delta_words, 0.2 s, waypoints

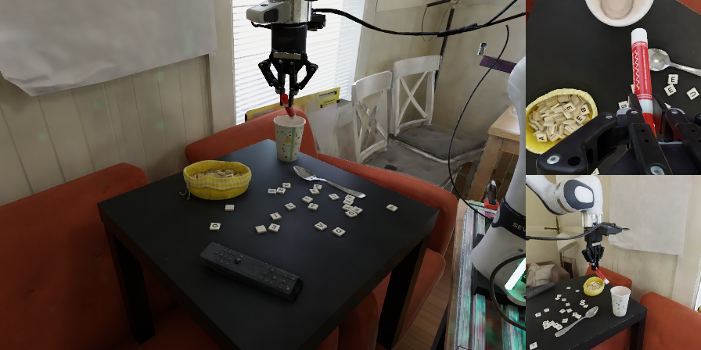R 58 243 798, 1 100 5, 95 0 -32, 16. Camera 447, 1 48 87, 100 -1 0

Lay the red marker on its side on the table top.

R right 6 down 7 near 55 tipaway 5 ccw 3 close 16
